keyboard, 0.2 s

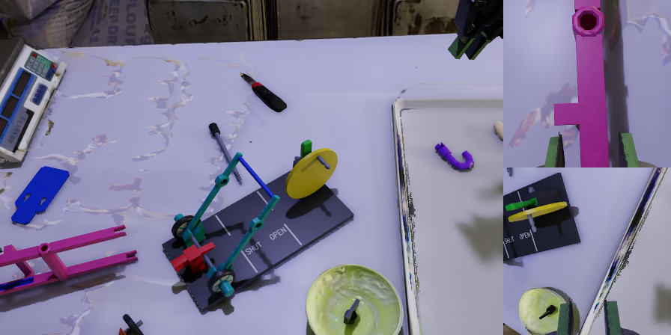R 271 506 612, -41 91 1, 87 40 28, 23. L -518 743 422, 45 89 12, 25 1 -97, 40. Camera 846, -7 78 63, 100 9 0

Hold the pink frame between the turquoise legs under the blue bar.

L> x40
